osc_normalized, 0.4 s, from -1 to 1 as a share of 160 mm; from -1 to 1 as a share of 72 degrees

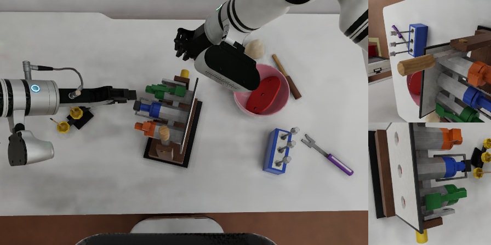R 453 -14 235, 18 41 -90, 25 86 44, 10. L 355 105 235, 25 -75 -62, 9 65 -75, 31. Camera 149 3 782, 27 -3 -96, -1 -100 3

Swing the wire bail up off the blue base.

[-0.329, -0.019, -0.102, -0.144, 0.082, 0.026, 1.00, 0.037, 0.117, -0.345, -0.183, -0.063, 0.037, 0.13]
